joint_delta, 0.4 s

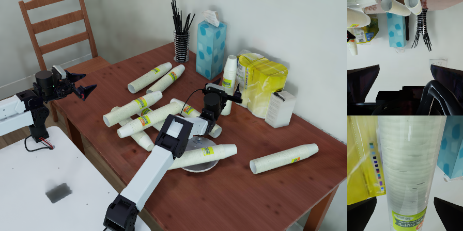R joints 17 166 130 50 -4 -1, 697 -48 155, 89 38 24, -39 92 -1, 80. L joints 0 2 0 -1 3 3, 243 303 173, 100 0 -6, 1 100 5, 88. Camera -237 -854 988, 48 60 -64, 78 -62 0

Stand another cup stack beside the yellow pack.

R500497496506501502499
